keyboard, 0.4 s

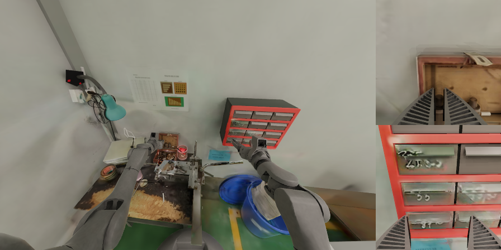R 334 438 493, 12 31 94, 99 0 -13, 99. L -225 624 703, 8 52 85, 100 0 -10, 14. Base. Camera 757, 0 54 84, 100 -1 0

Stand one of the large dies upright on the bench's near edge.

R> x1 L> a11 r49 s52 x14
